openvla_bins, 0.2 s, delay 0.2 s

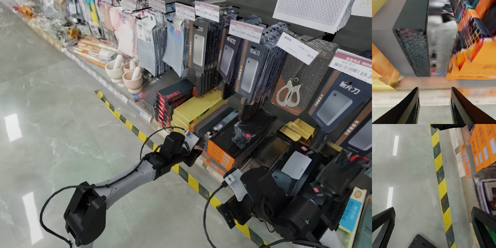R 141 236 618, -36 19 91, 78 -46 41, 98. L 46 110 855, 63 -10 77, 70 51 -50, 41. Camera 886, -2 -68 -73

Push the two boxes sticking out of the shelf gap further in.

128 128 128 128 128 128 255 117 128 112 127 127 128 154
